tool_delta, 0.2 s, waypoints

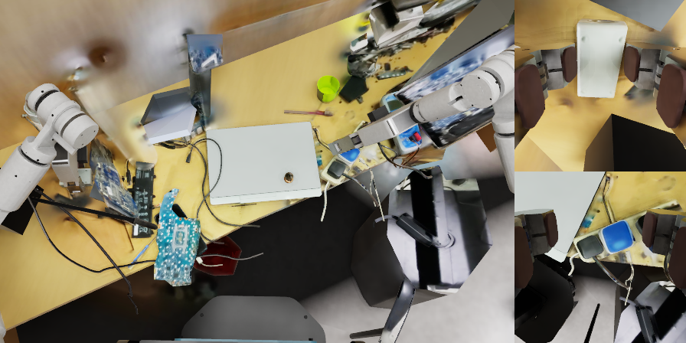R 247 1072 519, -29 93 24, 86 14 50, 101. L -517 1216 468, -21 98 1, 11 3 -99, 61. Camera 1241, 0 93 37, 100 0 0

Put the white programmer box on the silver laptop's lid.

R500500500 L501501502500500500486
